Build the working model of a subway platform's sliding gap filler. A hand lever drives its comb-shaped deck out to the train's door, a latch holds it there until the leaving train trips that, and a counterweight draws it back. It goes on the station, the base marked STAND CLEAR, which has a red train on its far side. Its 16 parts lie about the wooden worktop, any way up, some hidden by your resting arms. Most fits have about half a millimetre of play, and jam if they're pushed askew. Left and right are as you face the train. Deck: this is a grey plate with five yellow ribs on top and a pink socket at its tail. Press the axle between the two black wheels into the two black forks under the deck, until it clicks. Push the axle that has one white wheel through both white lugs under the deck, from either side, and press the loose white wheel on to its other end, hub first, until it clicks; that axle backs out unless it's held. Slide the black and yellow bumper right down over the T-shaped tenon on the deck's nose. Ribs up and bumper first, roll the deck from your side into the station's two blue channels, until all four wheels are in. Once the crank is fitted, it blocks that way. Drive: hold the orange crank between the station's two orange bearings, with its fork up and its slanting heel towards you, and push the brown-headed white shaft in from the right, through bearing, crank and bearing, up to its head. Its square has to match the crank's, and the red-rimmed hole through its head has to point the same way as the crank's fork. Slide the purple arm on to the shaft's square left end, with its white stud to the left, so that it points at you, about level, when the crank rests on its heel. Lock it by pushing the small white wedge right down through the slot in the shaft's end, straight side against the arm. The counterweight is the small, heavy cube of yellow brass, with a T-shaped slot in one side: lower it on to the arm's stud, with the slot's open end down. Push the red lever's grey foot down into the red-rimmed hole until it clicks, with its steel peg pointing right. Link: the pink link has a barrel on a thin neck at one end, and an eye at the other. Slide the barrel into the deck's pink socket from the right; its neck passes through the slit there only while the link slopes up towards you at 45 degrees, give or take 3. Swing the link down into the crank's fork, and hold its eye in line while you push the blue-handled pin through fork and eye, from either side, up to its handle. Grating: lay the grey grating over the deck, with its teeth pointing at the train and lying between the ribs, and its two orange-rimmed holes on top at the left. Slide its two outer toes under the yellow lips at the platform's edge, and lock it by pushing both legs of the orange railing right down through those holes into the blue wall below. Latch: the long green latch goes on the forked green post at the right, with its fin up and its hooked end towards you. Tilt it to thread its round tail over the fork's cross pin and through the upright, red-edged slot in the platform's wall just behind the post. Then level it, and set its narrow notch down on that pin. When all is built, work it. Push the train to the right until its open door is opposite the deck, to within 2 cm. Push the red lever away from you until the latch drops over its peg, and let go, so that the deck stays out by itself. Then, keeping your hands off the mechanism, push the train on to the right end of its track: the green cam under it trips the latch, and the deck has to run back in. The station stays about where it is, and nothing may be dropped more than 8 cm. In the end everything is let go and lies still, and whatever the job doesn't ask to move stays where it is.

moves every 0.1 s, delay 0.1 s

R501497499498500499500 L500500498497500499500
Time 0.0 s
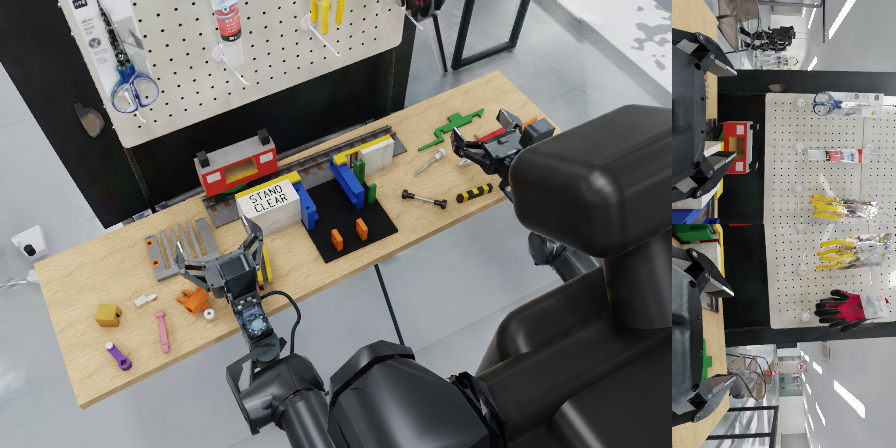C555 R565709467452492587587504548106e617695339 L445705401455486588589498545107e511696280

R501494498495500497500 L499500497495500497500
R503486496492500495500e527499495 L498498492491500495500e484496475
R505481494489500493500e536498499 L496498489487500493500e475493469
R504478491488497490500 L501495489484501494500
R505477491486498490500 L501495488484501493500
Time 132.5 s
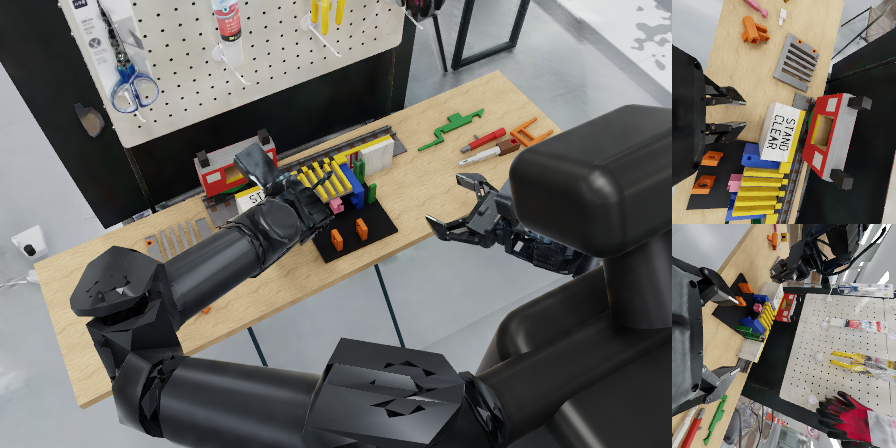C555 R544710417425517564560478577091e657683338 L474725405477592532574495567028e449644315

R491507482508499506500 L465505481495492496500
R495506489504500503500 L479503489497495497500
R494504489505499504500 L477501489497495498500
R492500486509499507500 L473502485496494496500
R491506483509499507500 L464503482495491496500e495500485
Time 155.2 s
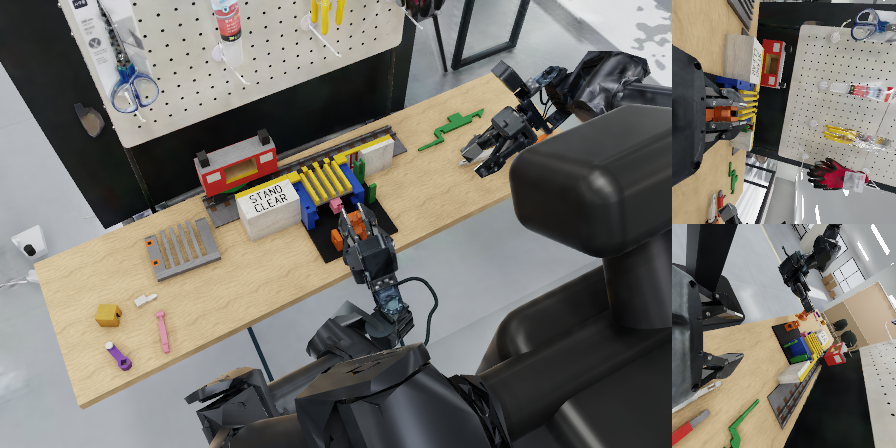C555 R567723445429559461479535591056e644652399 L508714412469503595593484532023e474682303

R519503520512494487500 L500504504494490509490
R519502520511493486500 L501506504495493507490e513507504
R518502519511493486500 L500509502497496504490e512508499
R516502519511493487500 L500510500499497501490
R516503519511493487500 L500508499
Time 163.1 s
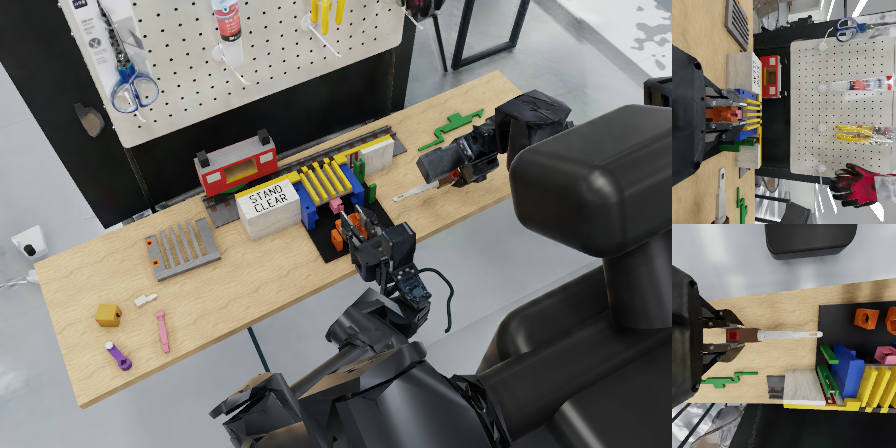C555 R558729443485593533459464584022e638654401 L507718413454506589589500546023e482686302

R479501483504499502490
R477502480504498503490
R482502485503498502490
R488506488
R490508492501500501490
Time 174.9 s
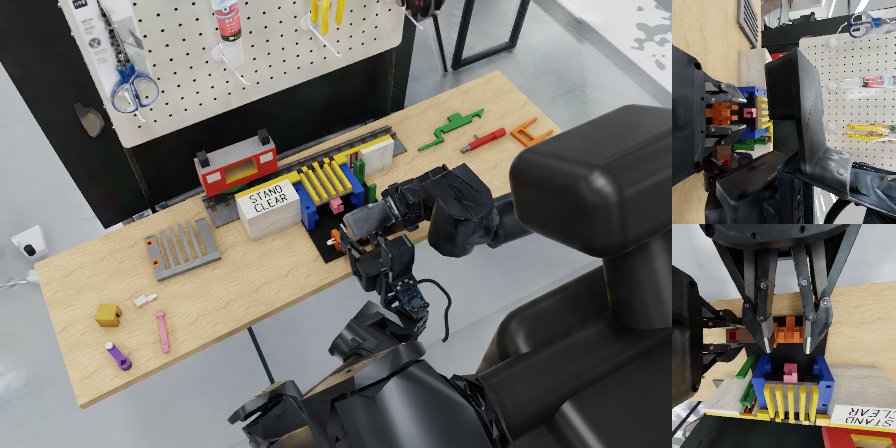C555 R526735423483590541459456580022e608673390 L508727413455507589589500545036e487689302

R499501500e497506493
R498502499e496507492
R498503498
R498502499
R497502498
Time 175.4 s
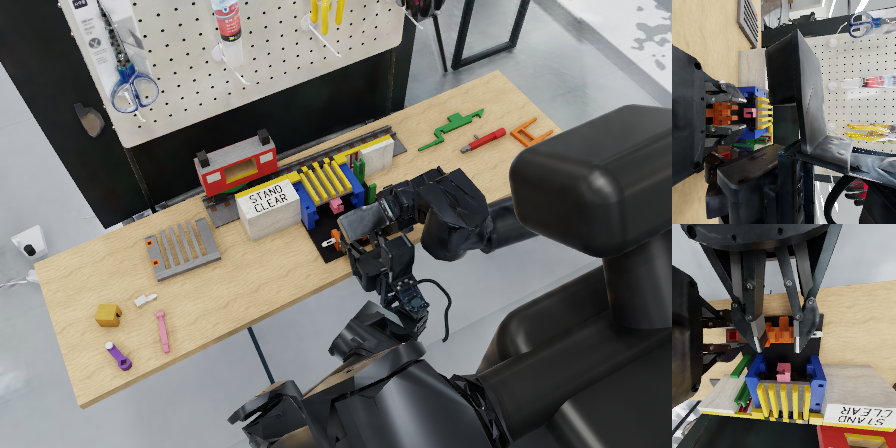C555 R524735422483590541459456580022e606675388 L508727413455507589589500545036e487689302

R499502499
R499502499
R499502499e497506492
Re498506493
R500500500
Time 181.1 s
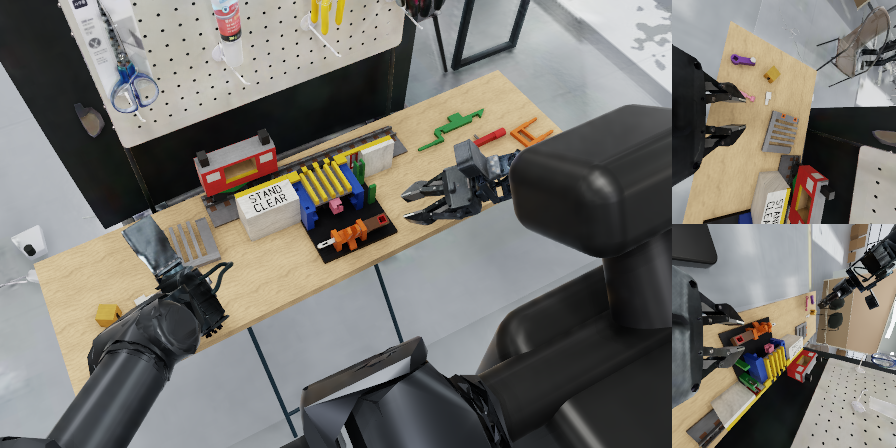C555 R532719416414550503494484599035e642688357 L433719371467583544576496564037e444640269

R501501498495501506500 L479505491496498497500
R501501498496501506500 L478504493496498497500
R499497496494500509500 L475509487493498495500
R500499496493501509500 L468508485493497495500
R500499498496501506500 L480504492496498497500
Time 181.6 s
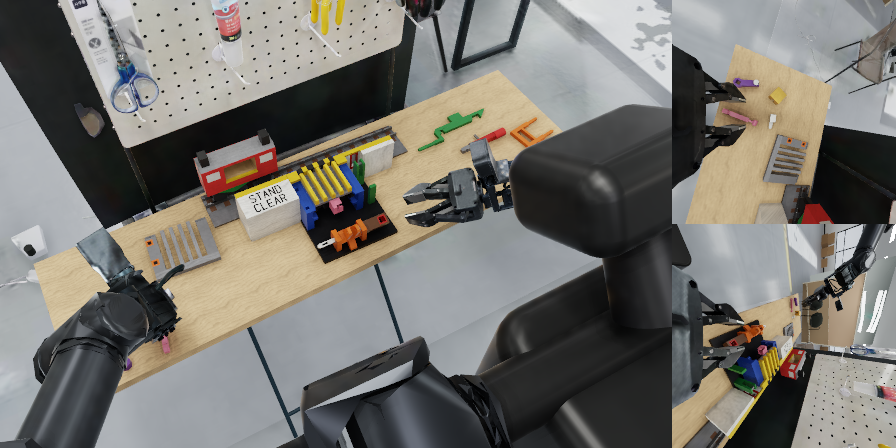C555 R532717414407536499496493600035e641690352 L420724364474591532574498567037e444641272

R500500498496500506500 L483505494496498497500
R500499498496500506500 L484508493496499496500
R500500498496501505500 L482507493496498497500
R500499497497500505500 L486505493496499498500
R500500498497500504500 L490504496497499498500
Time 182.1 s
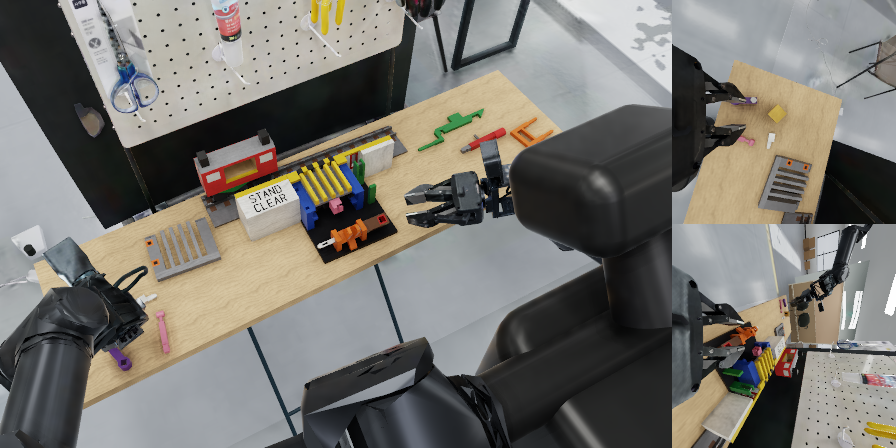C555 R532716413403526498497499600035e640691349 L411728359478595524572499570037e443642276

R500501499498500503500 L492503497
R499500499498500503500 L494503498499500499500
R499500499 L494504497498500498500
R500499499498500502500 L494503497
R500499499498500503500 L494503497499499499500
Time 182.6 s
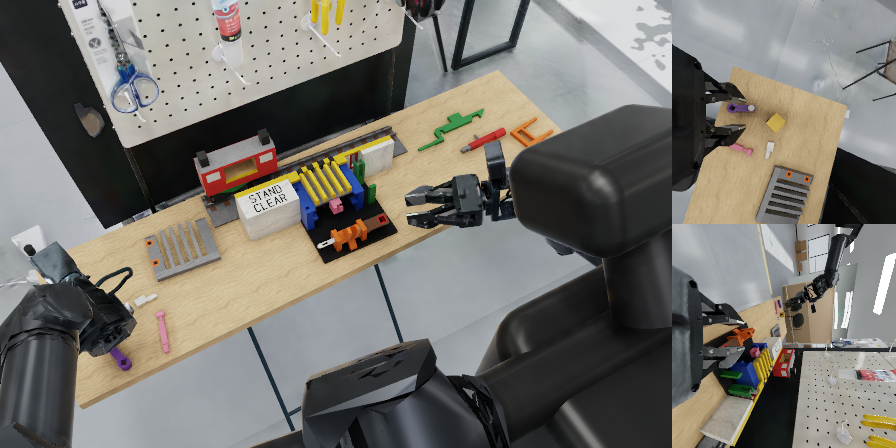C555 R532716413402521497498502600035e639691348 L408729357481596521571499570037e443644279

R500500499 L495503497498499499500
L497502499
hold
hold
hold
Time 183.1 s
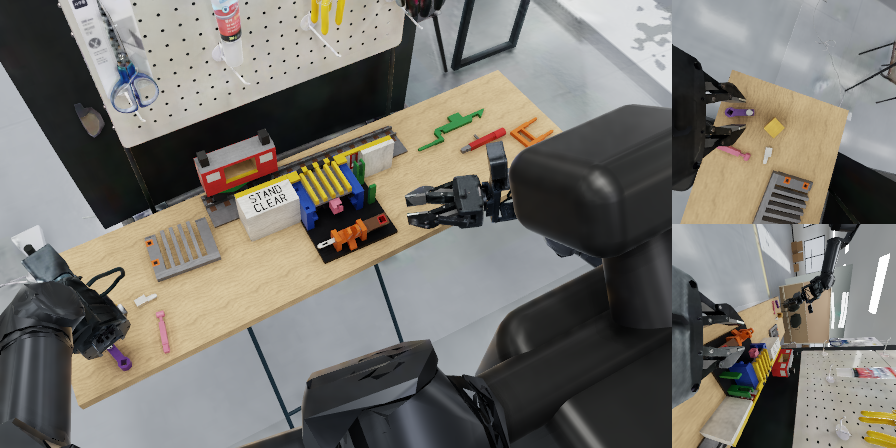C555 R532716413402519497498503600035e639691348 L406730356481596519570500571037e443644282

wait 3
L498507501500501500491
L495514502500500500491
L496515502499500499494
L497512503
L497509503
L498508502
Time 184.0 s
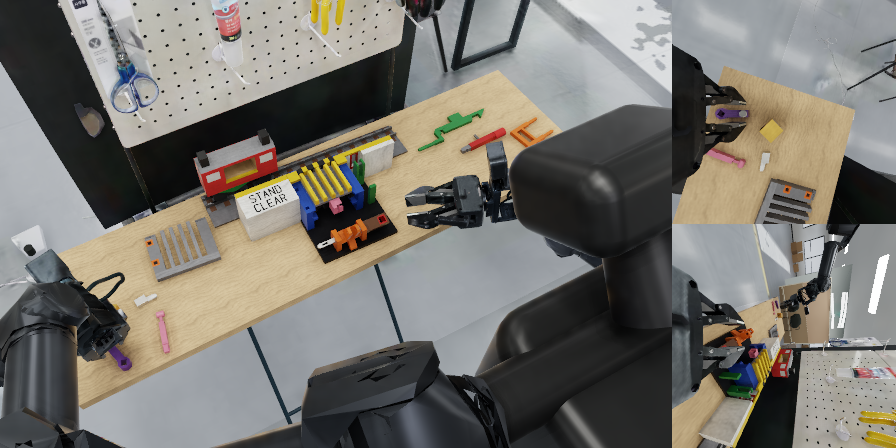C555 R532716413402519497498503600035e638691348 L404736357482597518571500571028e444647285

L498507502
L499507502
L499507502
L499507501
L499504501
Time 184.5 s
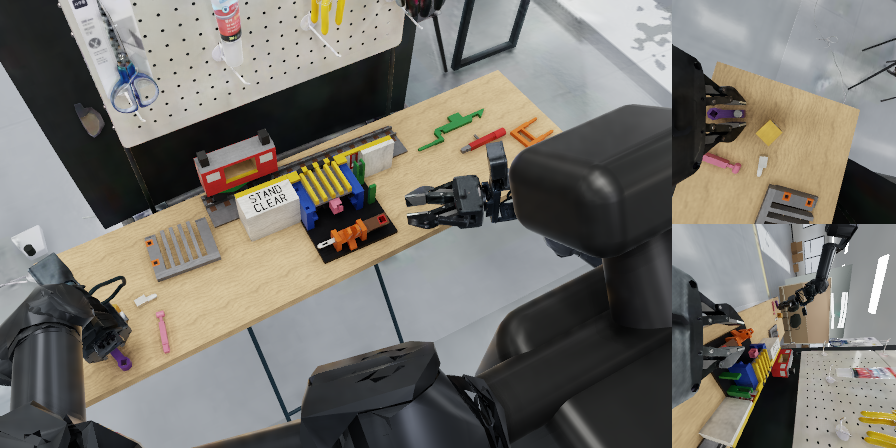C555 R532716413402519497498503600035e638691348 L403740358482597518571500571028e445648288

hold
hold
hold
hold
L499500501500499501471
L500500500500499500471
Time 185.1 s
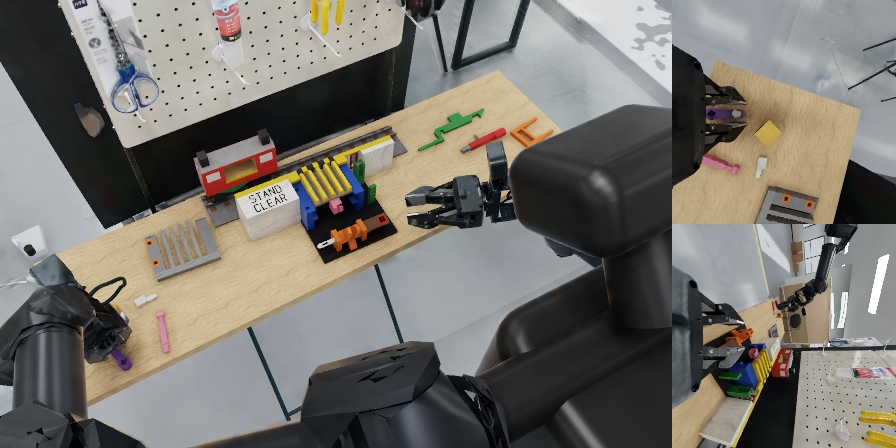C555 R532716413402519497498503600035e638691348 L403741358482597518571500571022e445649288

L501500500500500500483
L501501500500500500487
L501501499500500500487
L501501499500500500487
hold
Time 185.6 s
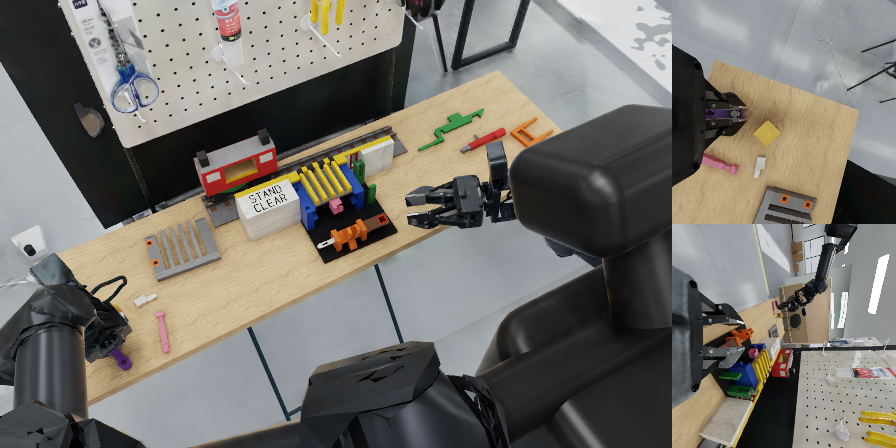C555 R532716413402519497498503600035e638691348 L403740358481597518570500571013e445649288

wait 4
R499499499498500503492 L500495499
R498498498497500505492 L501490499
R497497497494501509495 L509482505503500500490
R496494497492501513500 L518476510506500501490
R497496497492501512500e495502499 L526480512508500501490
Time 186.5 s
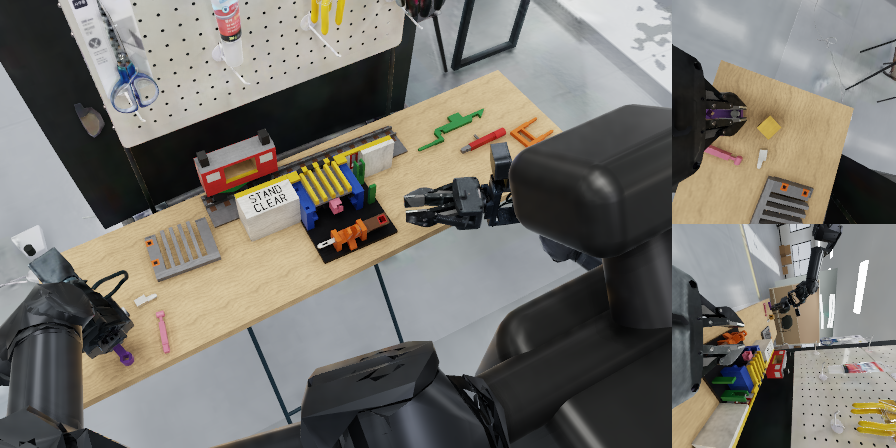C555 R531714412400508496497509600028e636692346 L406735360481596521570498572013e444647285

R497496498493501510500e498500502 L530487512508501501490
R497497497494500509500 L532490511508501502490
R497498498497500506500 L521494506505500501490
R497498498496501506500 L522495506504501500490
R497495498495501509500e498500503 L526490512507500501490
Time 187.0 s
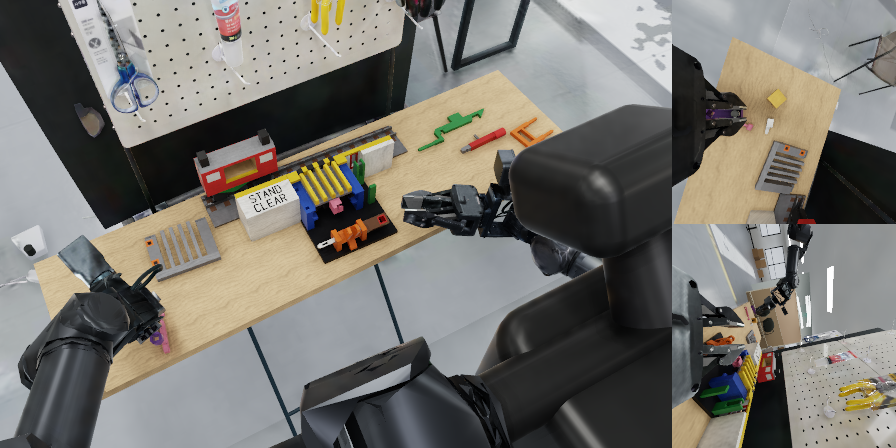C555 R530711411401490498496519598028e633693345 L418729366479592533570490571014e444644274

R496496497494501510500e498500505 L533489514509500501490
R497501497496499505500 L523494508506500501490
R497499497496499505500 L523494507505501501490
R497495498495500508500 L527490512507500502490
R496495497494501510500 L533489514509500501490
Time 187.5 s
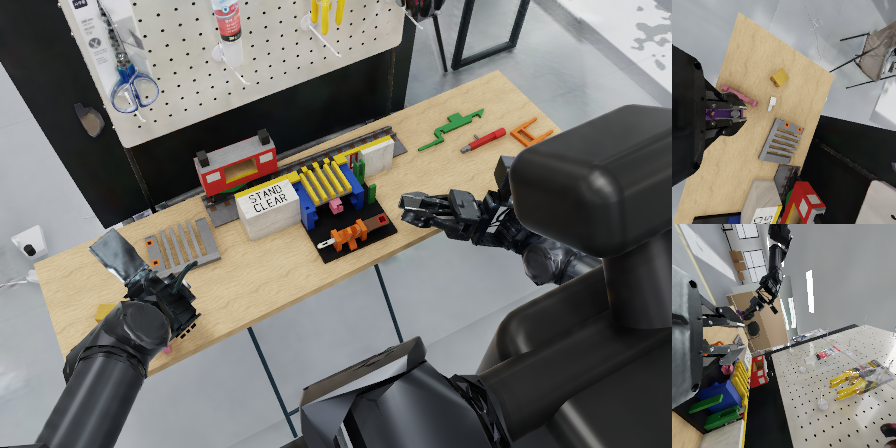C555 R529709409403476500493527596028e631693346 L431723372476586545569483570014e445642270

R497497499496501507500e498500505 L524494509506501500490
R497497499496501507500e500499508 L522494508505501501490
R497497497496499507500 L526490512508500502490
R496497496495500509500 L535490514509500500490
R496497498496500507500 L526495508505500500490e505513498
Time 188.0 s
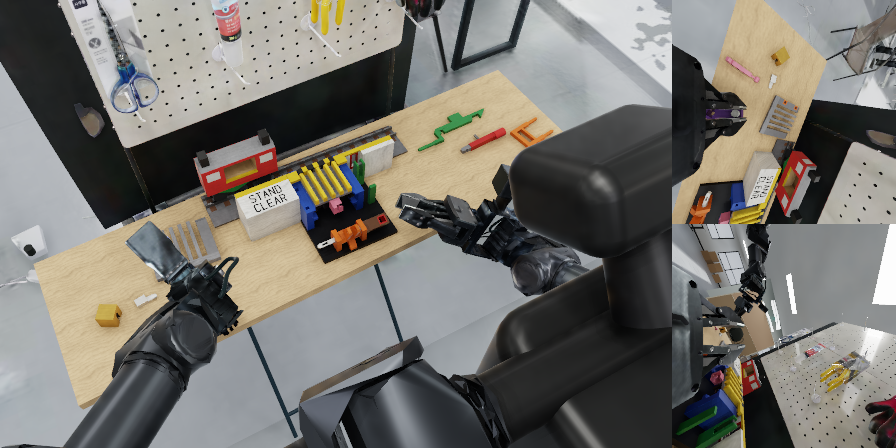C555 R528706408408461504489534593028e627694346 L444718378474578557570475567014e446644268

R496497498496500506500e497500505 L525494509505501500490e506515499
R497495499495501507500e498499506 L528490513508500501490
R496498496495500507500 L534489515509500501490
R498499497497500505500 L526494509506500500490
R497499498498500503500 L525495509506500499490
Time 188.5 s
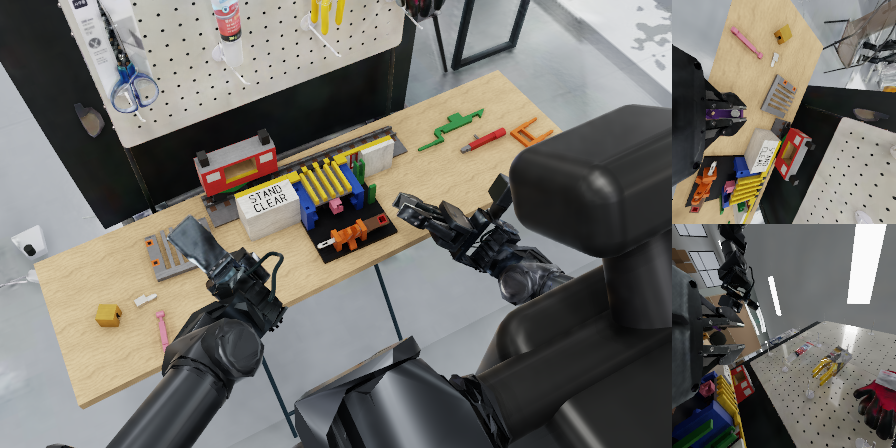C555 R527704407414449508485540591028e624694347 L457713384472570566570468564014e449652269

R498498499498500503500e500499508 L528491512508500501490
R498498499498500504500e501499510 L535490514508501500490
R498501498 L526494509505500499490
L524493510506500500490
L529491513508500501490
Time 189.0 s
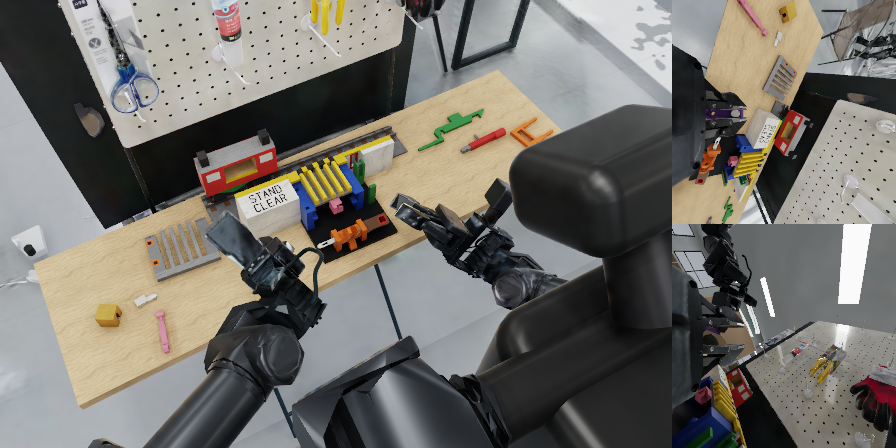C555 R526703407417445510483542589028e623694348 L470709390470561574570462560014e453661271

L535490514509500500490
Re505498509 L525494510506500500490
Re506498510 L525494510506500500490
L528490513508500501490
L534491514508501500490
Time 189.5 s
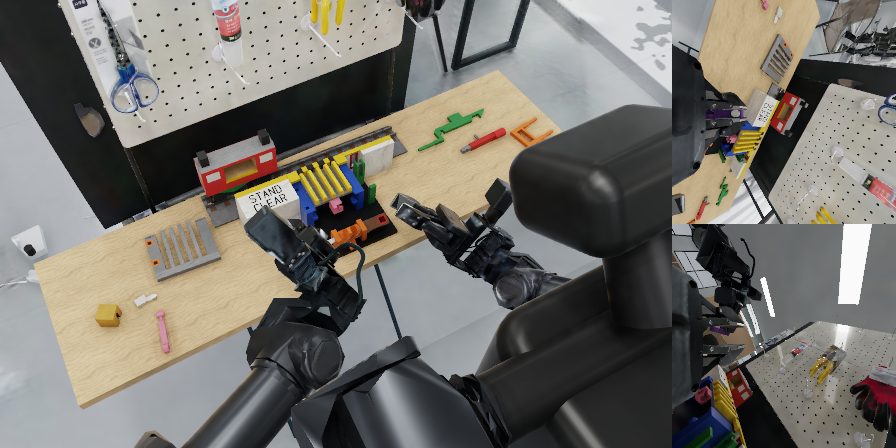C555 R526703407417445510483542589028e624694351 L483703396468549581571456554014e460671275

L523495509505500500490
L523494510505500500490e520519508
Re503498507 L528490513508500501490e525522510
Re504498508 L533490514509500500490
L523495509505500500490
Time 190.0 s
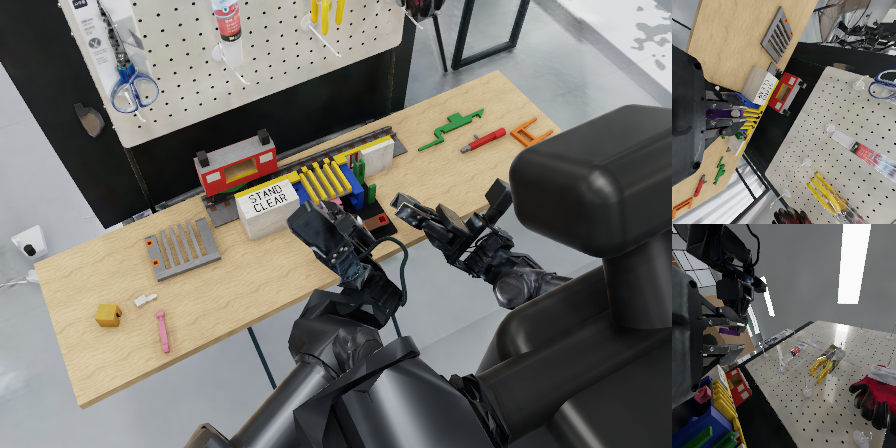C555 R526703407417445511484542589028e625693352 L497698402468537587572450548014e470681280

L521495509505500500490
L521492511506500501490
L523493510505500501490
L518493508505500501490
L514494507504500500490
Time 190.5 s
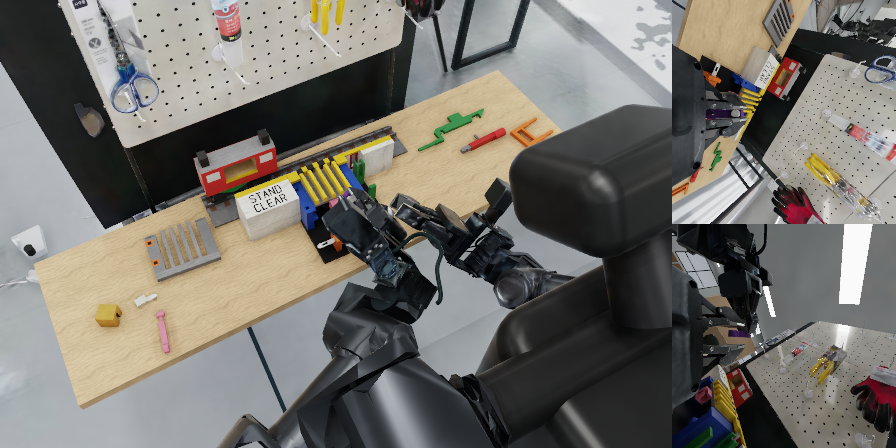C555 R526703407417445510483542589028e625693353 L507695406467528590573447544014e479687285

Re503498507 L509496505
Re503498508 L508496505502500500490
L507496505503500501490
L508497504
L507497504502500500490
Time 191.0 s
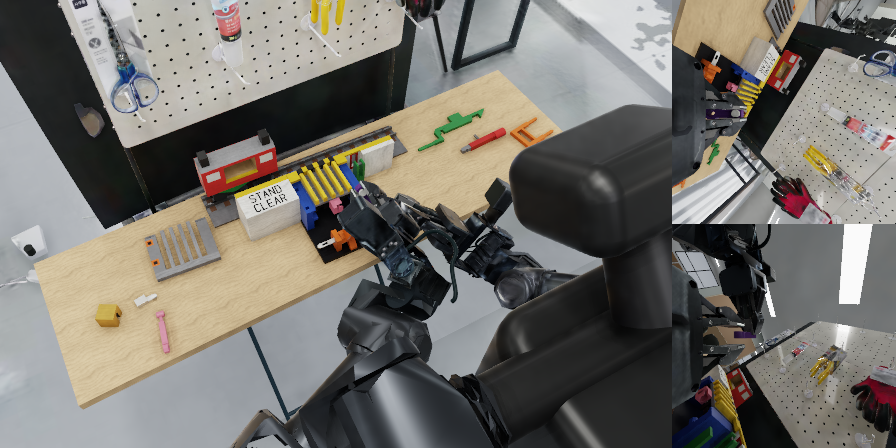C555 R526703407417445510483542589028e626693355 L512693408466524591573445542014e483689287

L507496504
L507496504502501501490
L505497503
L502498502
L501498502
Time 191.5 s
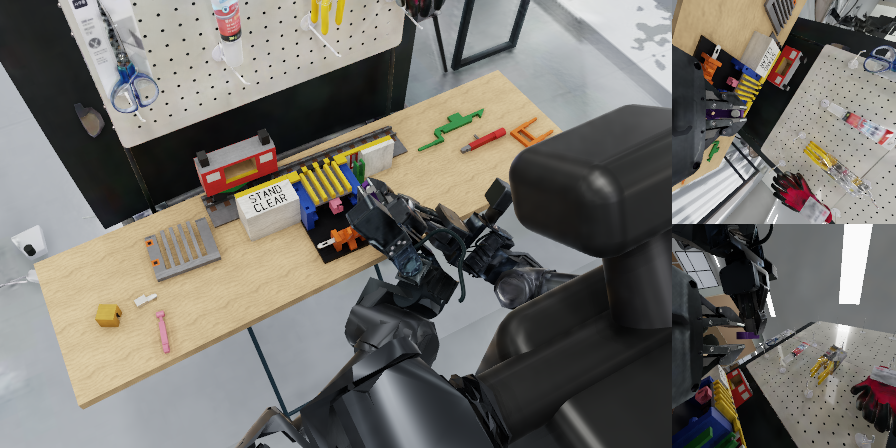C555 R526703407417445510483542589028e626693355 L514693409466522592573445540014e485690289

L500498502
L500498501
L500498501e504502499
L500498501e504502499
hold
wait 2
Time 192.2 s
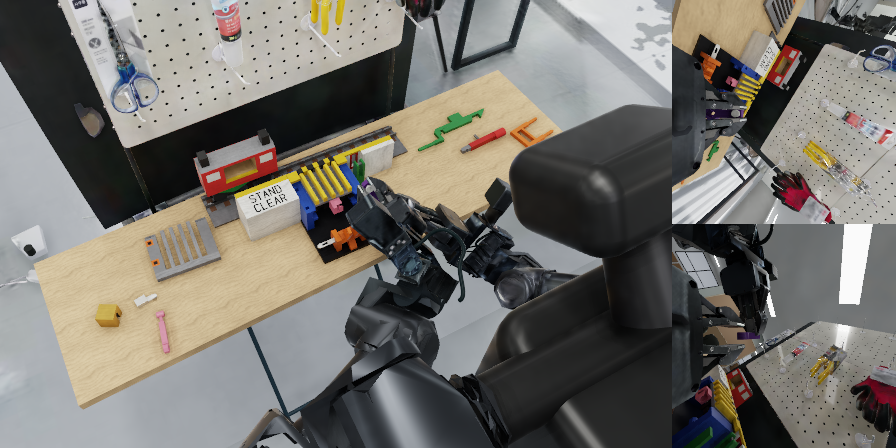C555 R526703407417445510483542589028e626693355 L514692409467522592573445540014e486690288

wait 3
R494496500
R488493501
R490493499
R487491499
R483489500499500501500
R484488500
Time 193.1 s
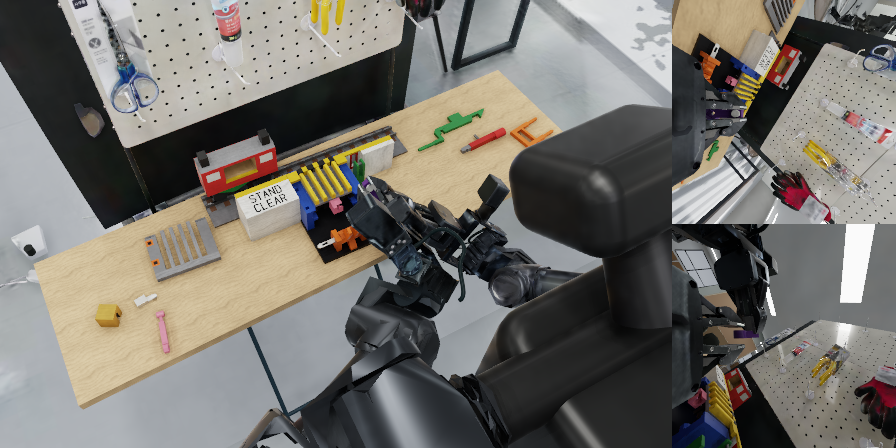C555 R522701408417446511484542589028e624693356 L514692409467522592573445540014e486690288

R488491499
R493495499e499498507
R497497499e501498506
hold
hold
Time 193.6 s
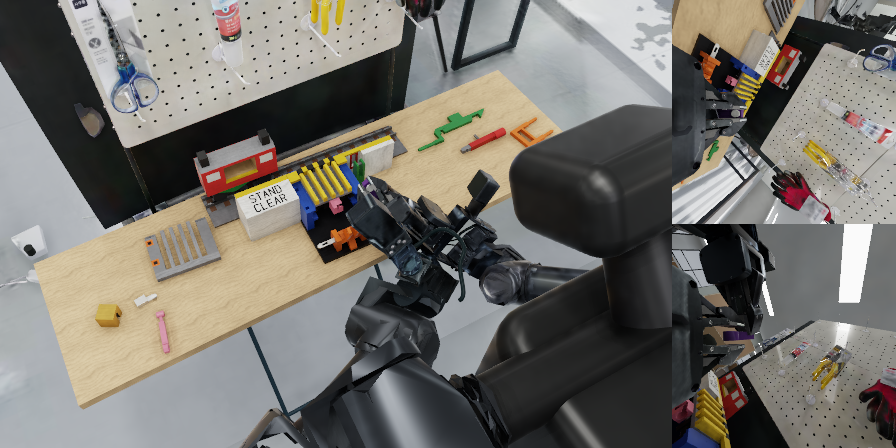C555 R518698408417445511483542589028e622692358 L514692409467522592573445540014e486690288

hold
hold
R500500499500500500472
R500500499500500500472
R500500499500500500484
R500500499500500500487
